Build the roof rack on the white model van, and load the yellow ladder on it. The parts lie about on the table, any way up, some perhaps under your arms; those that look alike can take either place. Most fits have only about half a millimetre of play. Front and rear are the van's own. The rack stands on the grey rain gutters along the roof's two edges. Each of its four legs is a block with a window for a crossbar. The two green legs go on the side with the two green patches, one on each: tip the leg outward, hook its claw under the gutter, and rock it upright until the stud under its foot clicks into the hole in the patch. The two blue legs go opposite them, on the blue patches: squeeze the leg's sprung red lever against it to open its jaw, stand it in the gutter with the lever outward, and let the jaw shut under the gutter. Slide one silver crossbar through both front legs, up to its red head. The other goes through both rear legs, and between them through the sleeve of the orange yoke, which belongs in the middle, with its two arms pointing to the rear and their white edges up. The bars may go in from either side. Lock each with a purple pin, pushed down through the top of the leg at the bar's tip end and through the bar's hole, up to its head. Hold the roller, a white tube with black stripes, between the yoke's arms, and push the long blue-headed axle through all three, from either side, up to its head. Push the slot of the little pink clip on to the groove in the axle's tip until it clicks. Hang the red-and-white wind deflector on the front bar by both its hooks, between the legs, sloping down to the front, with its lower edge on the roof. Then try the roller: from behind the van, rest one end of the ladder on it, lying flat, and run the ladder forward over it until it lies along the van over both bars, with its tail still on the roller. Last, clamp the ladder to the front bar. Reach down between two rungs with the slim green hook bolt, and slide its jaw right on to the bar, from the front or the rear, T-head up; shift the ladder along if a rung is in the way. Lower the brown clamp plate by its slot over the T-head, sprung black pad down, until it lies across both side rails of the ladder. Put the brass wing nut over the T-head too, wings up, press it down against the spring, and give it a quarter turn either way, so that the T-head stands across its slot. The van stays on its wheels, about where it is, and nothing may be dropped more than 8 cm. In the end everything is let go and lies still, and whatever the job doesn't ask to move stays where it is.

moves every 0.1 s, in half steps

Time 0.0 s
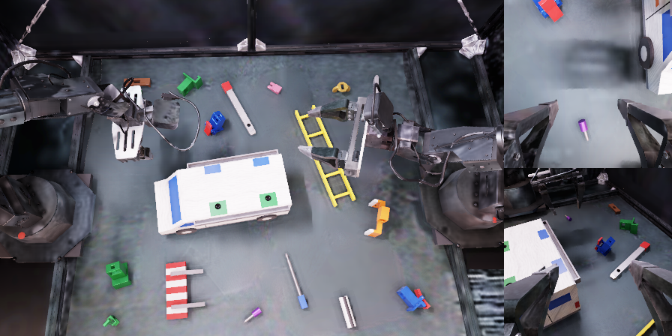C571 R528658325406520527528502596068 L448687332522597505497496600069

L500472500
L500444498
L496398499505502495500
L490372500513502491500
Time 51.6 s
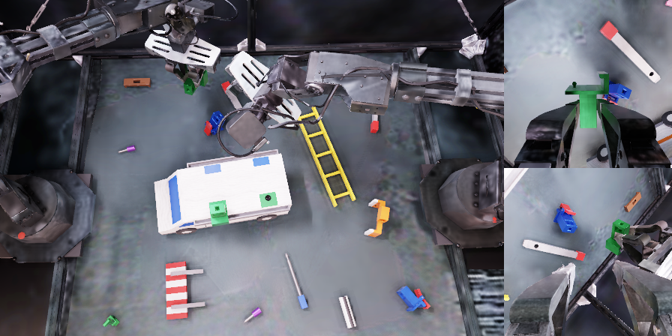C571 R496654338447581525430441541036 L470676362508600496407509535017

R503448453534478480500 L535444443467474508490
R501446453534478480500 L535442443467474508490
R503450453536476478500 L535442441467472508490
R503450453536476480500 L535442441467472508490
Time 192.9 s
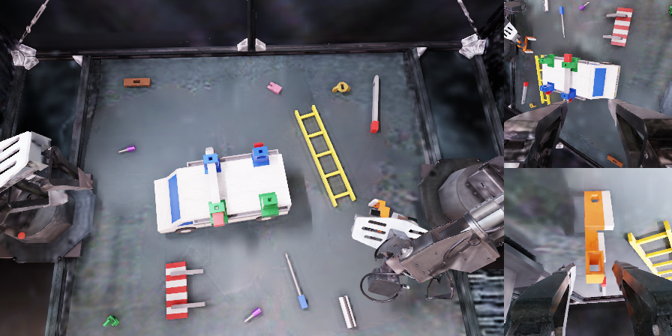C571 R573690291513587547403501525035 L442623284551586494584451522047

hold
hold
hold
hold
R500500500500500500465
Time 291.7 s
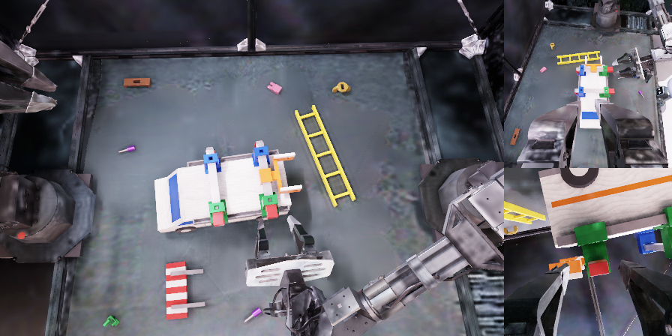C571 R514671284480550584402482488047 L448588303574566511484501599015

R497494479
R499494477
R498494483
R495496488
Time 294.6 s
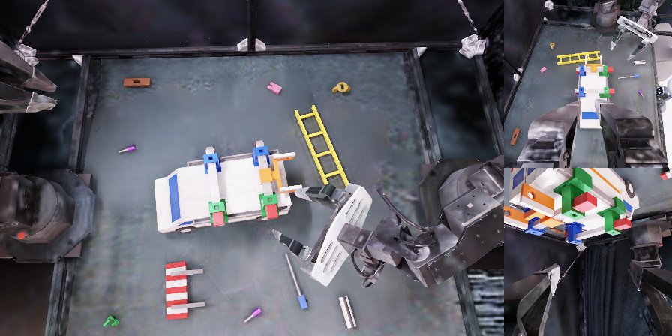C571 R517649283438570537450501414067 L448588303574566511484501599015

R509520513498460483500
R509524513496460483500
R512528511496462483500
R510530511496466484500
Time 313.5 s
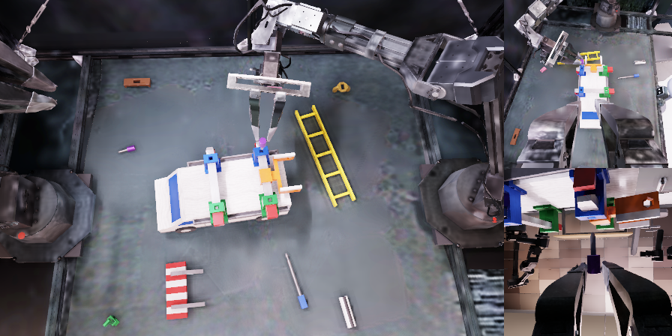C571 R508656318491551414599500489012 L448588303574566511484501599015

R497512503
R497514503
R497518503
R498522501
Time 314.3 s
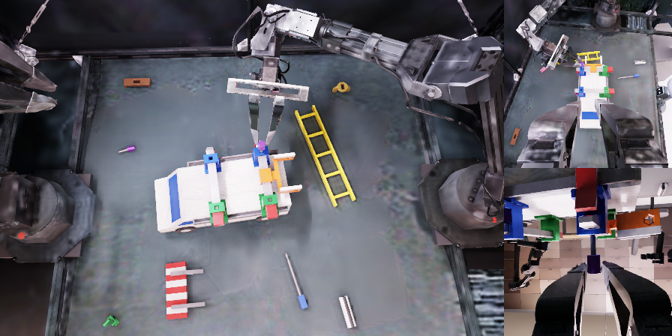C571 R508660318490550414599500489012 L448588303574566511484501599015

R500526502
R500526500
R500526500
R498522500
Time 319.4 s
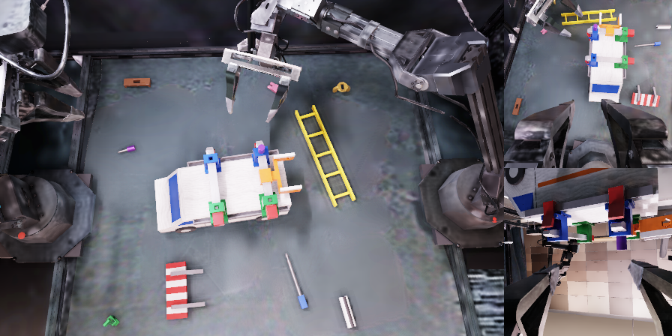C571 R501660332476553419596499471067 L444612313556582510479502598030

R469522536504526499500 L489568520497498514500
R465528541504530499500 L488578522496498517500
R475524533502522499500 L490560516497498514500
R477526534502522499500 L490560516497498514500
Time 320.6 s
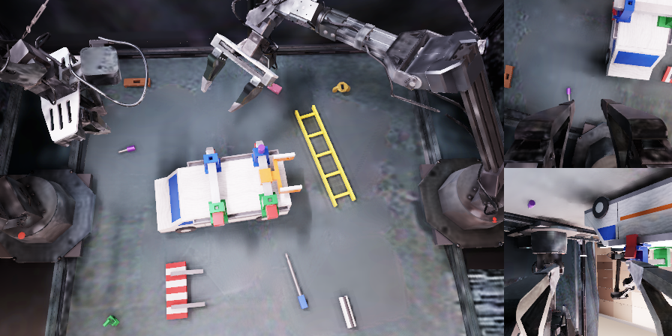C571 R485670347447558438576502436067 L439645323532594506474503596030

R474532537503526497500 L488568522496498516500
R470536540503528497500 L486578523496498517500
R478530530503522497500 L487560518497498514500
R478528530502522499500 L487560518497498514500
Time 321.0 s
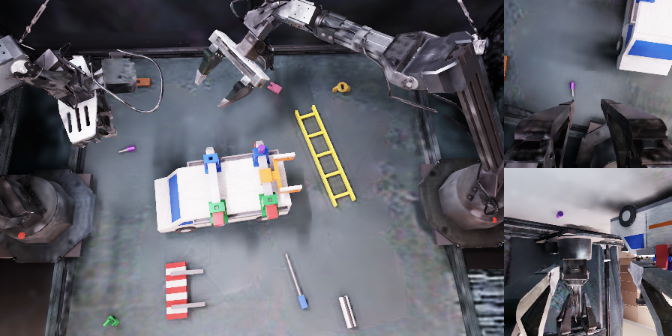C571 R479675354438560449565503424067 L437658327522597504472502596030

R473530533503524497500 L489568520496498516500
R469536536503528497500 L486578523496498517500
R476528523503520497500 L487558518497498514500
R485512509504510499500 L487560518499498514500
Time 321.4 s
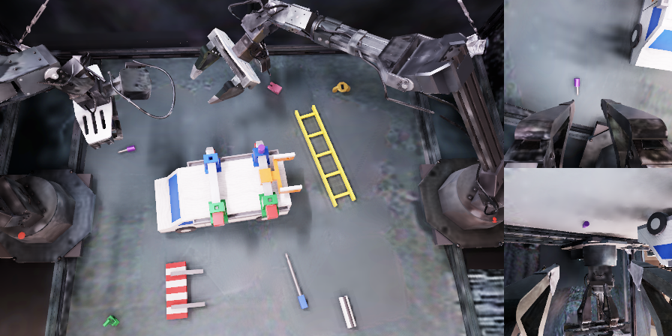C571 R475679359432561459554502416067 L436669330513599502471502596030

R496506501 L487568519498498516500
L485574521496498517500
R502504500 L486558517497496514500
L487550511498498510500
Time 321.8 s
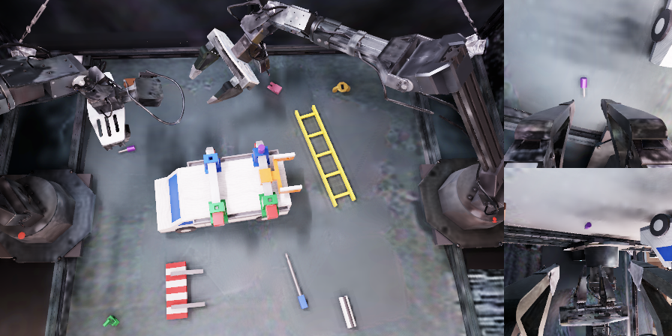C571 R474680360432561460553503415067 L434680333505600501470501595030

L492544506
L493542504499498504500
L493534504
L493528502
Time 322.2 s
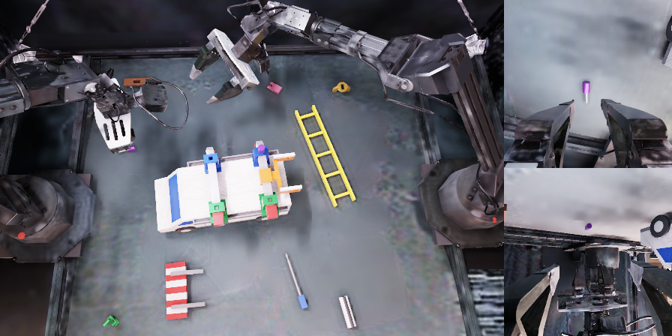C571 R475680360432562460553503415067 L433687335502600500470501595030

L493522502500498502500
L492518500
L494514501
R499496498 L494514501500498502500
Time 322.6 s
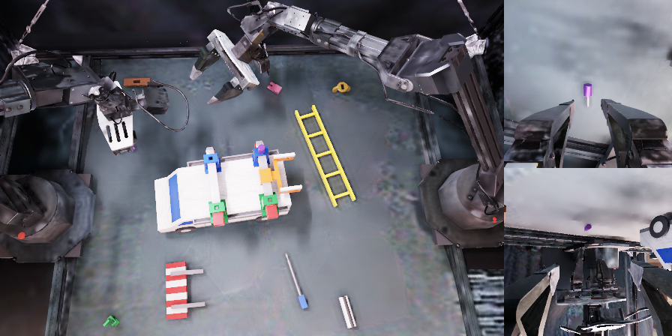C571 R475680360432562460553503415067 L433691335501600500469501595030

R500496500 L494512501
R500496500 L492512498
R500496500 L494510499500498502500
R500494500 L495506497
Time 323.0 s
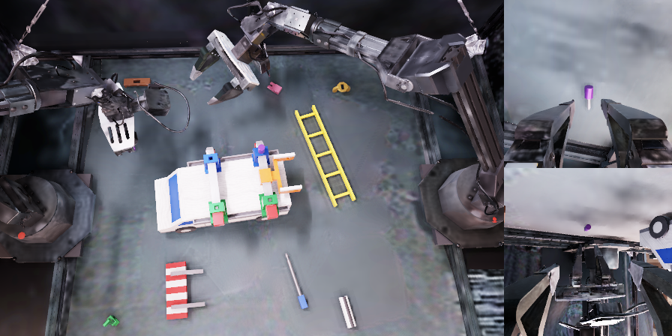C571 R475680360432562460553503415067 L433693335500600499469501595030

L495502497
L495500497
R498496500 L495500497
R500496502 L495500497
hold
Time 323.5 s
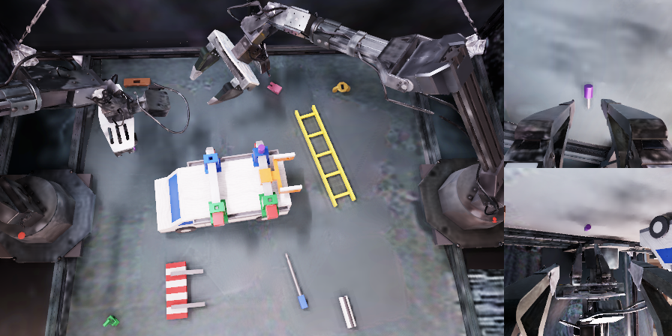C571 R475680360432562460553503415067 L432693335499600499469501595030

hold
hold
hold
hold
hold
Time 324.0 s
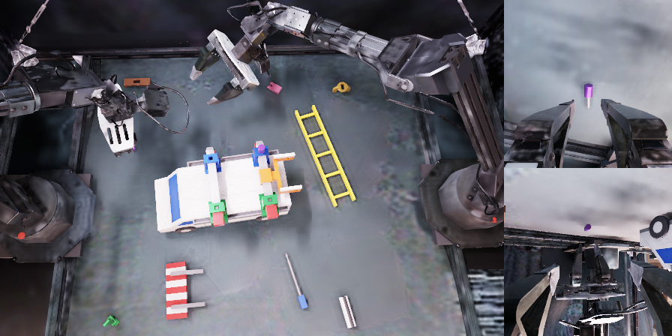C571 R475680360432562460553503415067 L432693335500600499469500595030

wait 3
L500518498500504500500
L499532498500506500500
L499538498500508500500
L499532498500508502500
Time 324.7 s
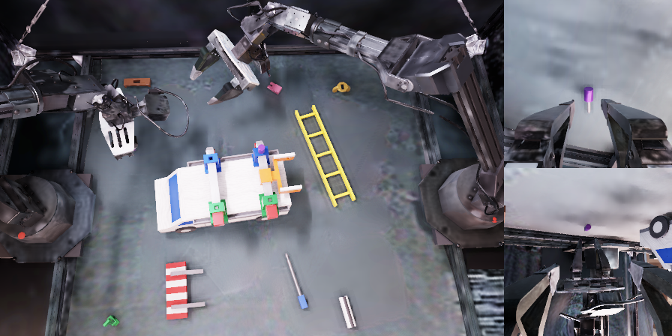C571 R475680360432562460553503415067 L432697335500600500470500595030

L500526498500506502500
L500526498
L500522498
L500520498
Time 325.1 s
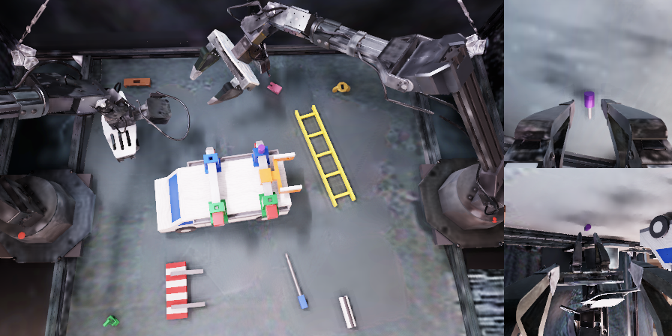C571 R475680360432562460553503415067 L432700335500600500471500596030

L500518498
L499520496
L499518496
L499518496
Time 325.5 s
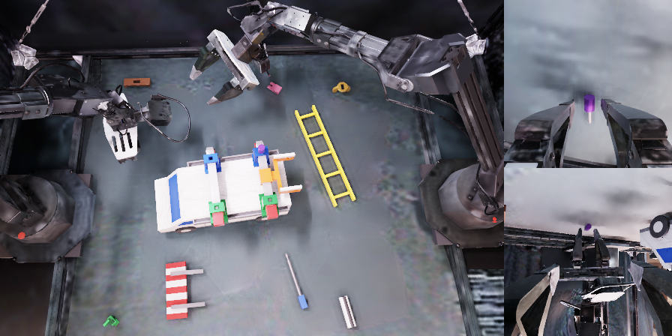C571 R475680360432562460553503415067 L432702335500600501471500596030

L500512498
L500510498
L501508496
L500506498
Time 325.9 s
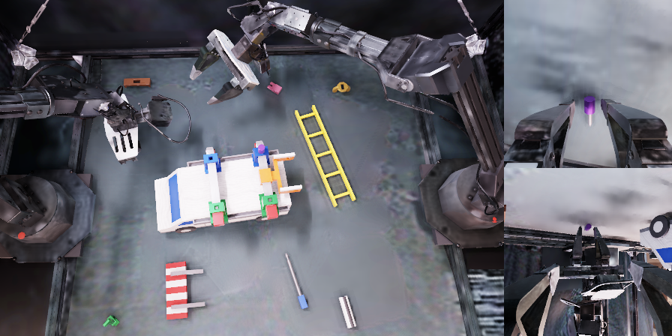C571 R475680360432562460553503415067 L432703335500600501471500596030

L499506498
L499504496
L501504496
L499504498
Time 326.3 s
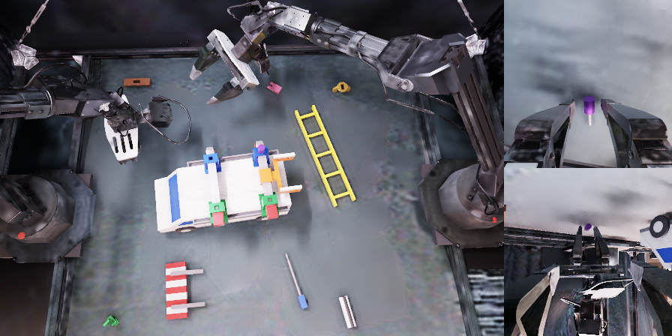C571 R475680360432562460553503415067 L432703335500600500472500596030

hold
hold
hold
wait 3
L502500500500500500470
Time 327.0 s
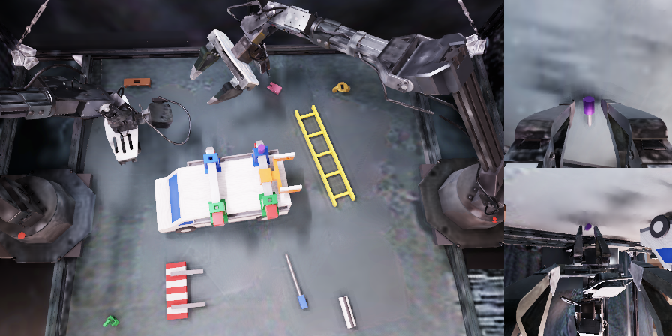C571 R475680360432562460553503415067 L432704335499600500472500596023

L502500500500500500470
L502498500500500500483
L501498502500500500488
L500498500500500500488
L501498502500500498488
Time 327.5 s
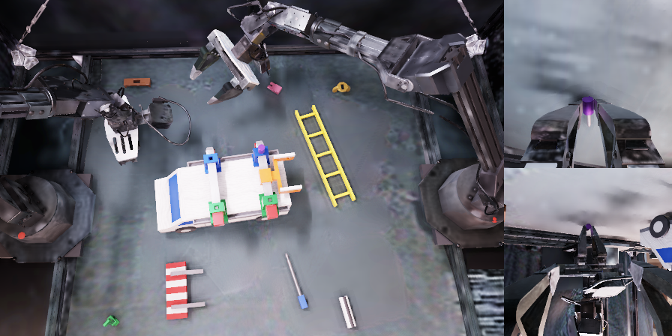C571 R475680360432562460553503415067 L432704335499600500473500596012

L502498500
hold
hold
hold
R501474494504494501500
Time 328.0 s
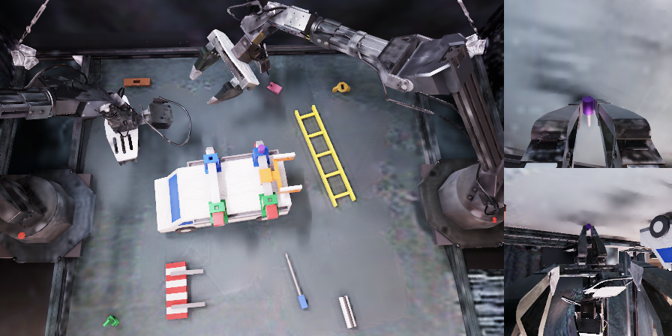C571 R475680360432562460553503415067 L432704335499600500473500596012

R502446490508490500500
R507442481518482500500
R509452471527472500500
R512468462531466499500
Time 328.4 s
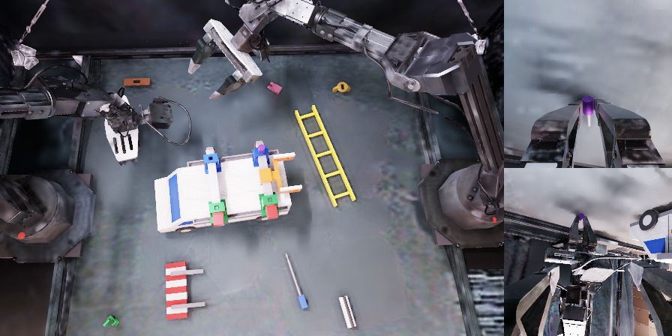C571 R476671357437566459563512423067 L432704335500600500473500596012

R512476460533464498500
R512478462533466500500
R513478464533466500500
R512480466535466500500
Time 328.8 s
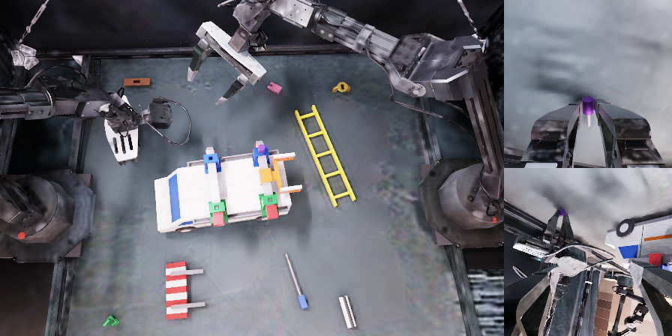C571 R478667351446574461577526441067 L432703335500600500473500596012

R512484466535466498500
R511484466535466498500
R511484466535466498500
R512484466535466498500
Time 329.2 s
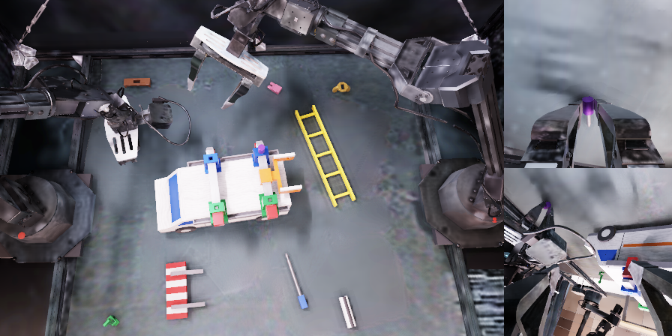C571 R481663345453582467587535465067 L432703335500600500473500596012

R512486466533464500500
R512486466533466500500 L502472500
R512490468533466498500 L502444500
R514492468535466498500 L519426497498506485490
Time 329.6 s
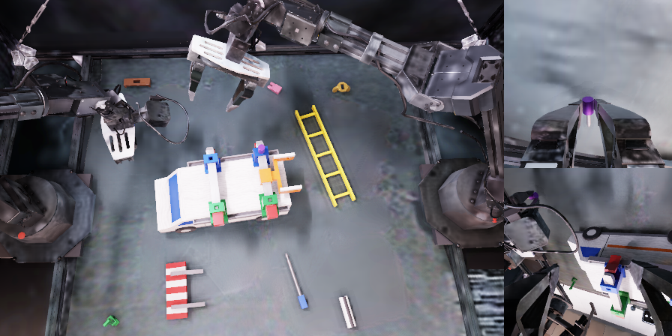C571 R482660340458587474591540488067 L431700334499600499473501596012

R514498468533466498500 L539420493495512470490
R510504478521478497500 L532446497496506476490
R512510478522478495500 L536458496496506474490
R514510477528474497500 L545458493496512466490
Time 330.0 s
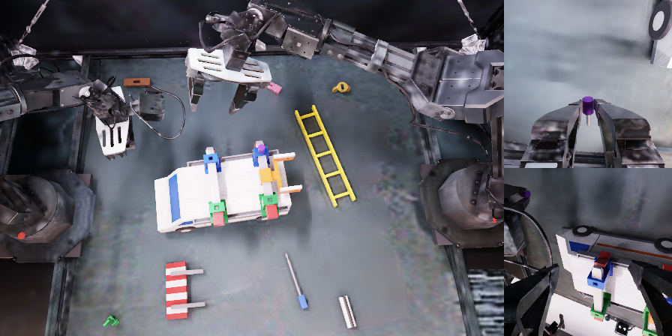C571 R484658335462591483591540512067 L437690331516599495483508598012

R515508471532468496500 L552454490494514459490
R515508465534466496500 L554452491492514457490
R515510465534466496500 L553452486492514459490
R516510469534466496500 L553452486492514459490
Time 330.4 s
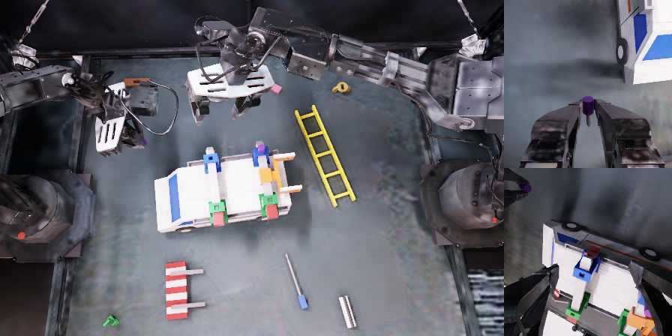C571 R486656329464593494586535538067 L445682329539591488497514599012

R515512471534466496500 L553452484490514458490
R514514468534466496500 L553452486490512458490
R514516468536466496500 L553450484490514458490
R514516468536466496500 L553450484490514458490
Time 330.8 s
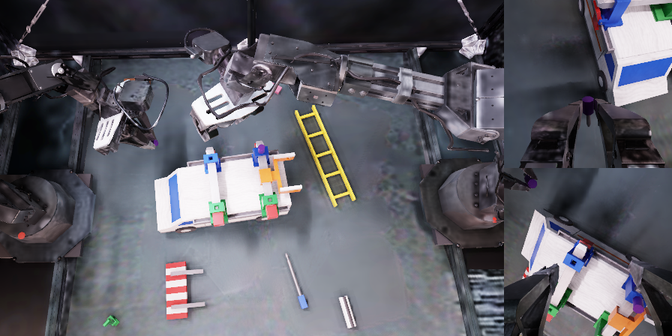C571 R488655324465593505576525560067 L454675325558579479512518598012

R515518471536466496500 L551450484488514458490
R515520471534466494500 L553452486488514458490
R513522470534466494500 L551452486488516458490
R513522470536466496500 L552452488488516458490
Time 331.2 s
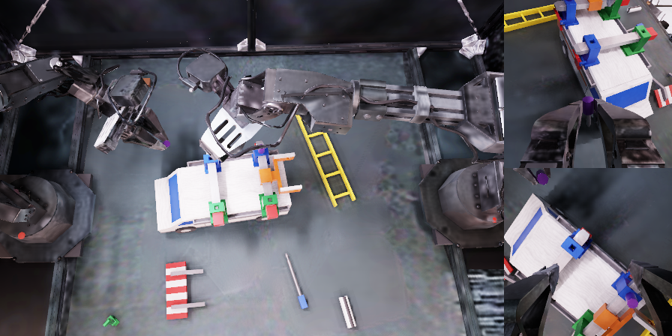C571 R490656318463591517562511578067 L462667321573561468527518595012

R513524470536466496500 L553450486488516458490
R514524468536464496500 L552448488488516458490
R513526470536464495500 L552446488490516458490
R513528470536466495500 L552446488488516458490
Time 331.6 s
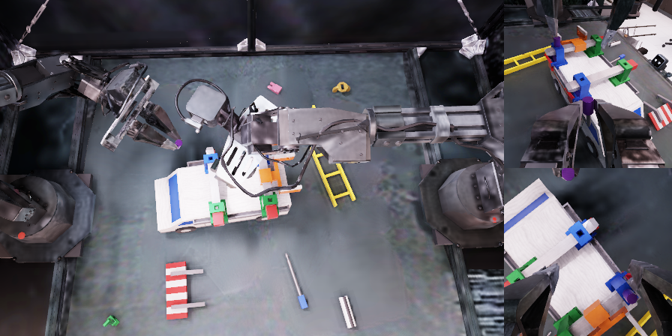C571 R492656313459587526546496588067 L468661319580543459539515591012

R509524482524478496500 L553446486488518456490
R506524493514488495500 L553446484490520456490
R503524503507496496500 L551448486490518458490
R502522507505498495500 L547454487491516463490
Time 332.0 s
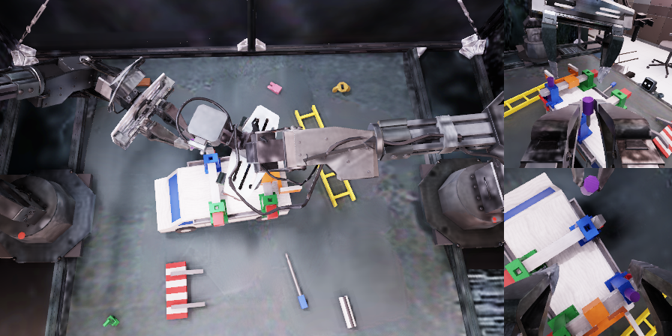C571 R493657310456585530538487592067 L477652315583517447553507585012

R502520507 L535464490491512471490
R503520505 L526486494493508480490
R503520503 L519502498495506486490
R502518500 L516510500497506489490
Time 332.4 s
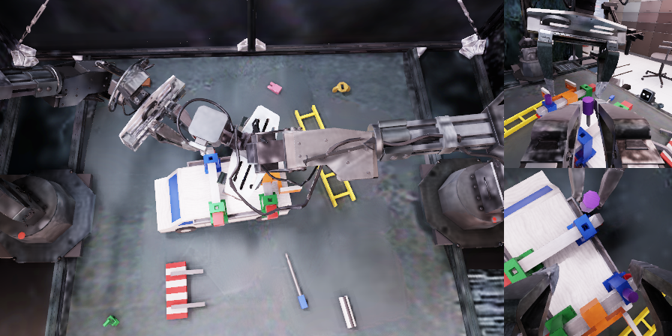C571 R493658311457585531538486592067 L481651314582507443557504582012

R500512502 L515508499499504489490
R500510502 L512506501496504491490
R500508502 L510504500498502493490
L510506500498502493490
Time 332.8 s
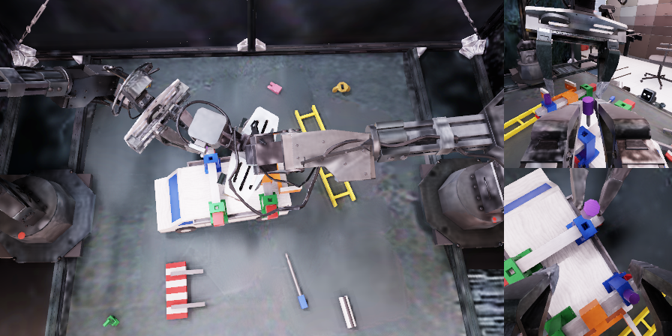C571 R493659311458585531537485592067 L482653314581504442558502581012

L511504499498502493490
L509506498496504493490
L506500499497504495490
L506498501
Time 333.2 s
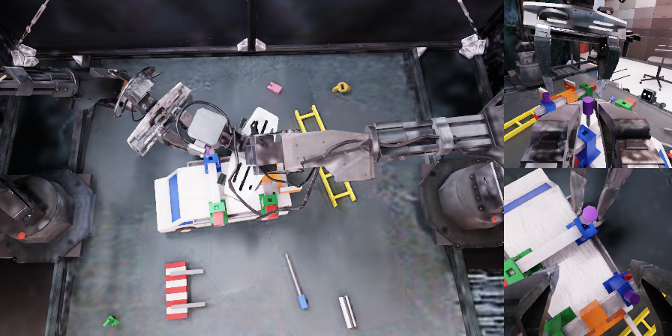C571 R493659311458585531537485592067 L483655313581502441559501581012

L506494501
L506494501
L506494501
L506494501
L504496501
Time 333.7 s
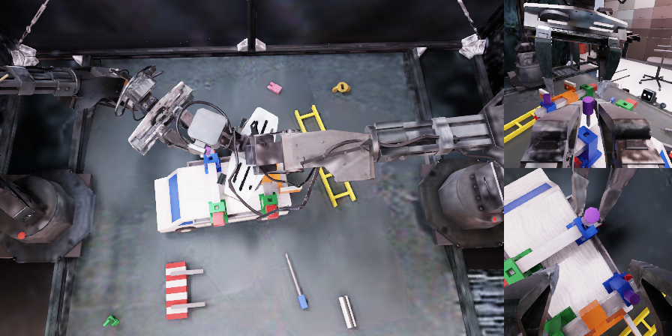C571 R493659311458585531537485592067 L483655313580502440560501580012

L502496500
hold
hold
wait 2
L501504502499498498490
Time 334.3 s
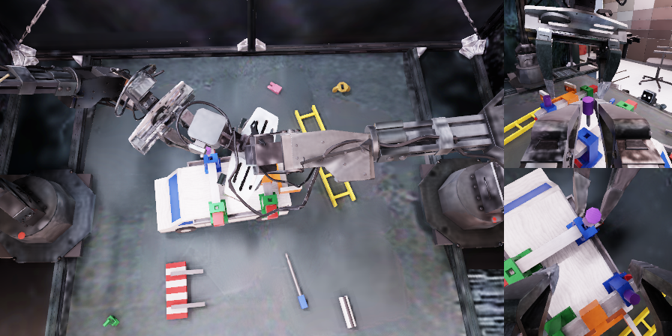C571 R493659311458585531537485592067 L483654314580501440560501580012

L501510502
L501512502497498497490
L500512502
L498508500
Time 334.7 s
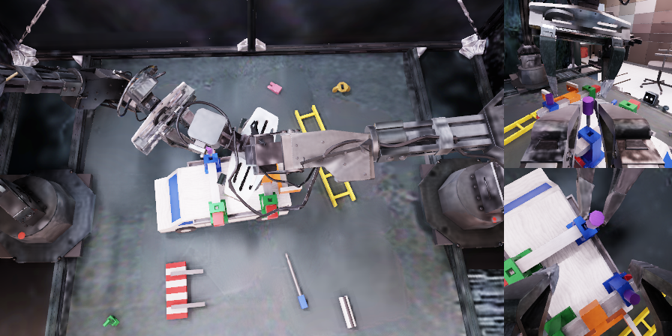C571 R493659311458585531537485592067 L484656314581498441559501581012

L497506497
L497504497
L496504499
L496504499
L496504499
L497502497
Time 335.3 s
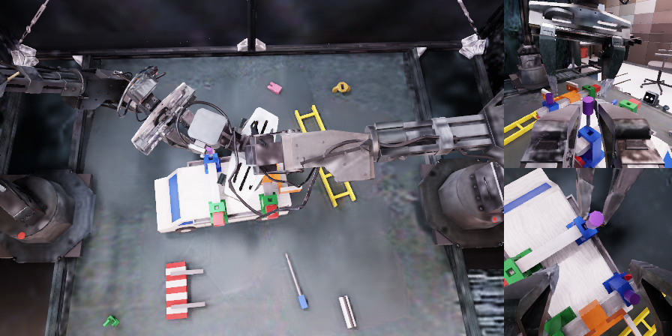C571 R493659311458585531537485592067 L484656314581498441559501581012

L499504498
hold
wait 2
L498504500500502498490
L498508501
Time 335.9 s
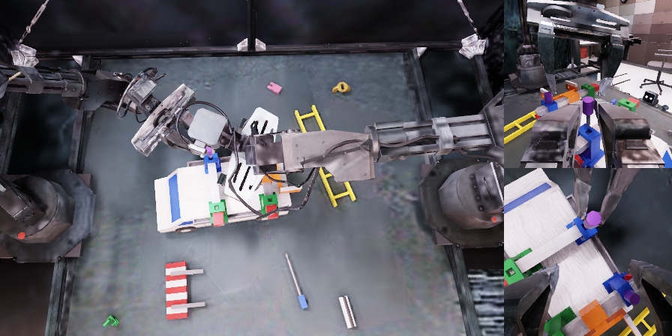C571 R493659311458585531537485592067 L484657314580498441559501580012

L498510501
L498512501
L500512502
L499512504
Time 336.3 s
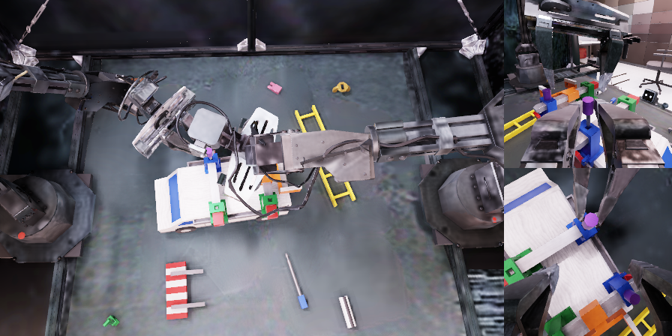C571 R493659311458585531537485592067 L484659314580498440560501580012

L500512502
L498512501
L498514501
L500514500
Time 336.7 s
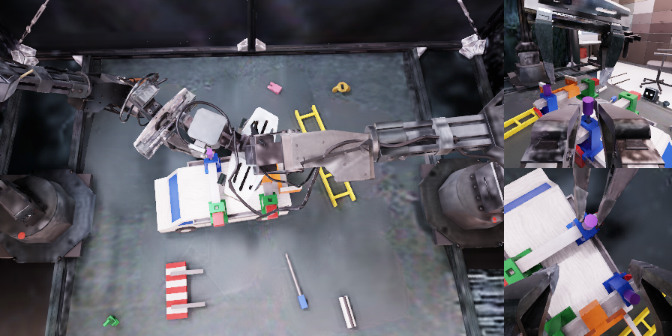C571 R493659311458585531537485592067 L484661314580498440560501580012

L498514500
L500512500
L498512500
L500512500
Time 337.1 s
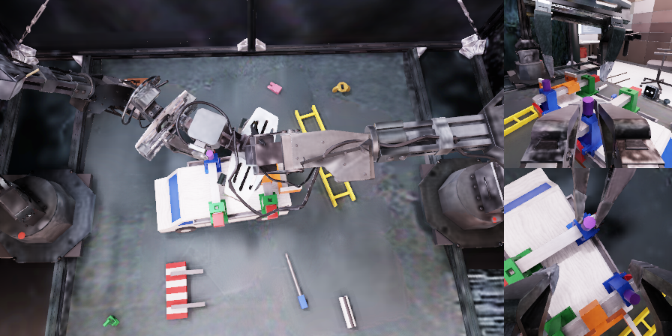C571 R493659311458585531537485592067 L484663314580498440560501580012

L498512500
L500512500
L500512500
L498510500
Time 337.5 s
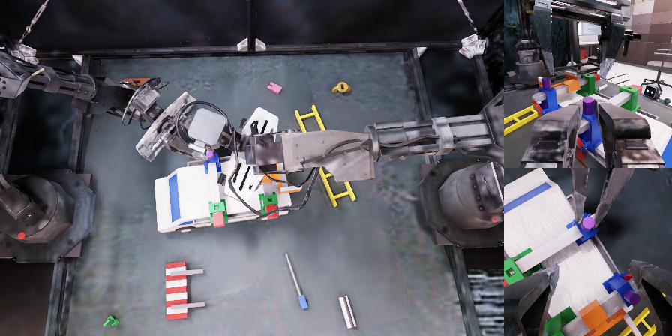C571 R493659311458585531537485592067 L483664314580497440560500580012

L500510500
L500510500
L500510500
L500508500
L500508500
L500508500
L498510500
L498504500500500502490
L498502500500500500490
L498502500500500500514
L498502500500500500510
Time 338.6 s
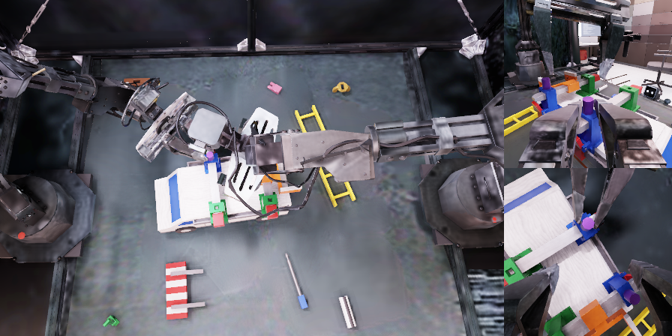C571 R493659311458585531537485592067 L483664314580496440560500580013

L498502501500500500507
hold
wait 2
L492502506
L485502509
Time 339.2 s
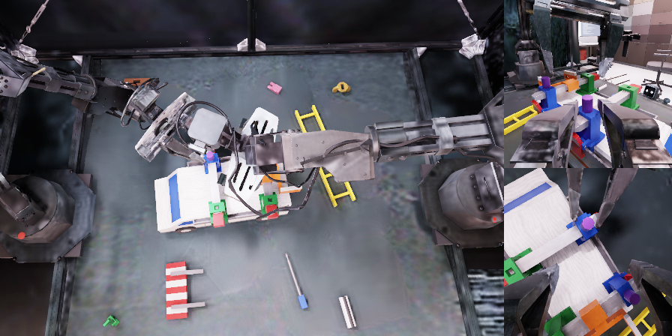C571 R493659311458585531537485592067 L483664314580496440560500580021

L479502518
L477500517
L480500516
L483500512
